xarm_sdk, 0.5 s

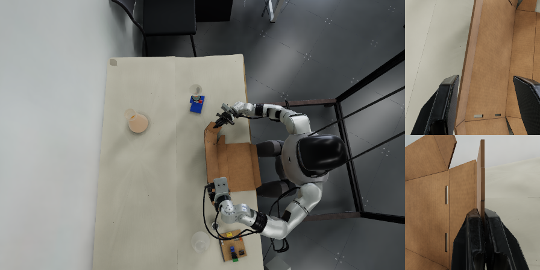R 325 -223 85, 83 54 12, 55 -77 -33, 2. L 363 59 199, 15 -65 -75, -99 -10 -11, 44. Camera 417 89 1143, -2 -25 -97, -100 10 0
right.set_servo_cartesian([325.2, -223.3, 85.0, -69.2, -69.6, -76.8])
right.set_gripper_position(24)
left.set_servo_cartesian([363.1, 58.8, 199.3, -171.4, -40.9, -90.2])
left.set_gripper_position(448)

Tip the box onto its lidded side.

right.set_servo_cartesian([319.4, -227.0, 80.2, -51.6, -71.3, -92.6])
right.set_gripper_position(0)
left.set_servo_cartesian([363.1, 40.9, 192.0, -169.4, -41.4, -96.2])
left.set_gripper_position(445)
